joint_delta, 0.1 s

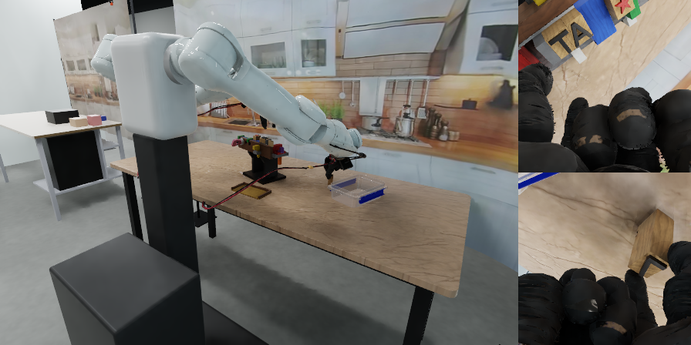R joints -46 -54 40 -41 -72 -35 -5, 591 -302 47, -8 20 -98, -94 -33 1, 33, tips -11 -127 194, -13 -173 193, 6 -121 124, 17 -127 123, 27 -118 106. L joints -144 81 154 -99 75 17 -83, 466 -66 253, 3 5 -100, 97 -24 2, 34, tips -9 115 197, -14 161 201, 3 115 136, 20 117 137, 34 114 113. Camera -528 -766 485, 75 57 -34, 60 -80 0

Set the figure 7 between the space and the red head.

R501499499505498499496496t501499500i501502499m500500500r500500500 L500500500500500500500502t500500500i500500500m500500500l500500500
